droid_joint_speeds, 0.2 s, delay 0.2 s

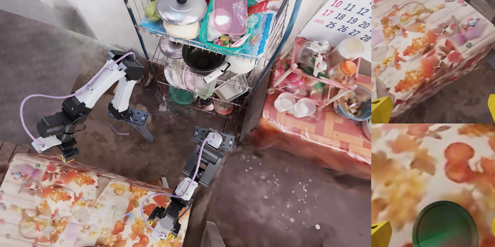R joints 165 116 53 25 2 -1, -472 -102 -171, -76 23 -61, 26 96 3, 91. L joints 150 54 45 -31 0 0, -259 381 12, -67 39 -64, 51 86 0, 93. Camera -212 -145 868, 23 7 -97, 27 -96 0

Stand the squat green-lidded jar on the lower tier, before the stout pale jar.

[0.02, 0.00, 0.01, 0.01, 0.02, 0.00, 0.03, 0.00, 0.00, 0.00, 0.00, 0.00, 0.00, 0.00]
